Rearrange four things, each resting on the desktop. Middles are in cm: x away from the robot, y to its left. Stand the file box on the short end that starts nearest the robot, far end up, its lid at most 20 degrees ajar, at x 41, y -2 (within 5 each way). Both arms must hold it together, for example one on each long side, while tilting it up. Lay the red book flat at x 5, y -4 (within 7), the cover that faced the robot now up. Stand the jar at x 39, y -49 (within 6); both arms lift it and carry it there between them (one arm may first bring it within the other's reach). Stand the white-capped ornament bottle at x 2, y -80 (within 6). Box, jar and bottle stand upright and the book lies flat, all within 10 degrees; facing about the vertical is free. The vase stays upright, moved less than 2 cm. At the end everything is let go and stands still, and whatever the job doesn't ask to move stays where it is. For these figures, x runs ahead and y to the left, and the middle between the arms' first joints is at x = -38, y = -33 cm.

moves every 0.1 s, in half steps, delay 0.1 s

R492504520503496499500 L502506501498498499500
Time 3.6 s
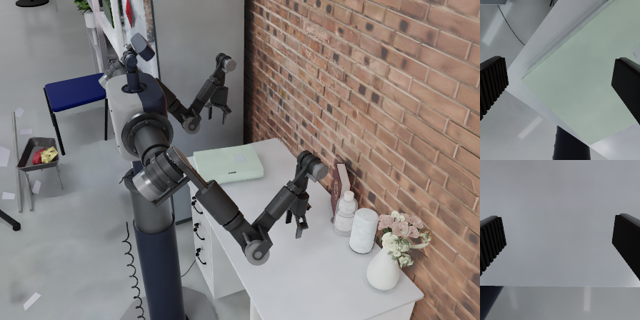C534 R551801567495600503537504407074e511769523 L471791756491600498588507454075e441766721

R486504542507494499500 L502512505498494499500
R472510575512488496491 L504518506496490500500
R463516599515484495491 L505524509494488500500
R451520618517480494486 L507530509490482498500
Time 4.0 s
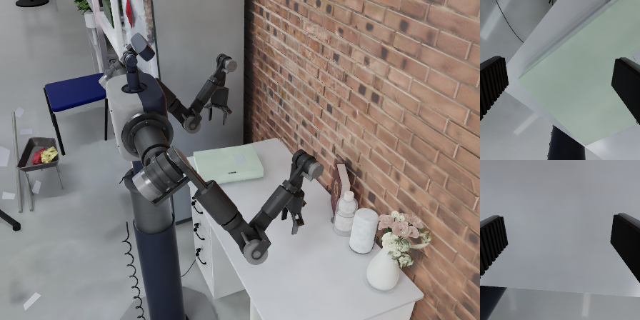C534 R547803577496600508543509410069e508772527 L472794757491599495590506458075e441766721

R447520627519478495493e469524539 L506534511490480498500
R444520630521478496488e470522538 L506538511489478500500e490506515
R445520627519478495492 L508542512487478499500e488508519
R444522630519476495487 L507542516487478499500
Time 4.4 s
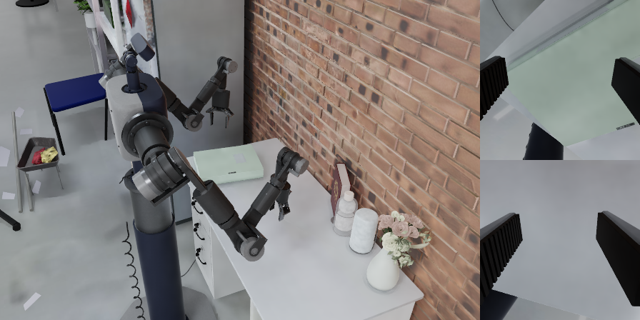C534 R535809605498597522558520421049e501778537 L475802759494599485596502473075e440766722

R444520630521476496492 L507542514487476499500
R442520630520478497487 L507542514487476499500
R442520630519478497493e472510538 L507542514487476499500
R442520630519478497488e475506535 L507540514489476500500e483510526
